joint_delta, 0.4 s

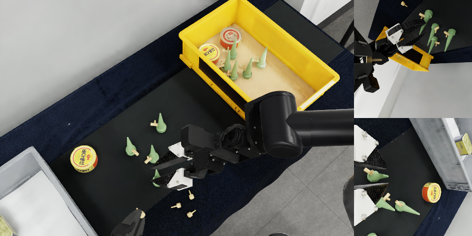R joints -27 -28 57 -93 -36 41 -1, 484 45 67, 44 51 -74, 75 -66 0, 31. L joints 6 58 -20 -90 146 49 3, 371 173 272, 43 -86 -29, 46 -8 88, 11. Camera 172 233 1117, 35 -29 -89, -64 -77 0

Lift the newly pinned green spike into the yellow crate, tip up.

R499503502507502496502469 L500500500500500500500489
